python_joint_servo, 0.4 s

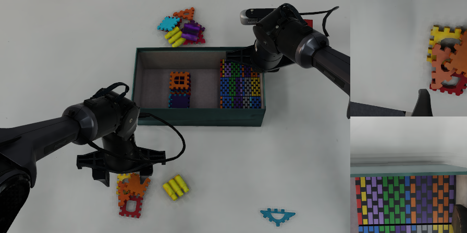R joints 30 130 -101 -13 54 38, 448 -91 77, 24 -1 -97, -1 -100 0, 2. L joints -29 100 -47 -1 55 -36, 190 200 80, -23 11 -97, 11 -98 -14, 61. Camera -12 24 856, 40 9 -91, 3 -100 -8
right.servo_j([0.523, 2.270, -1.769, -0.234, 0.935, 0.660])
right.gripper.move(0.002)
left.servo_j([-0.510, 1.745, -0.828, -0.009, 0.964, -0.629])
left.gripper.move(0.061)

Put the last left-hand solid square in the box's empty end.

right.gripper.move(0.000)
left.servo_j([-0.562, 1.841, -0.818, -0.002, 0.828, -0.288])
left.gripper.move(0.062)
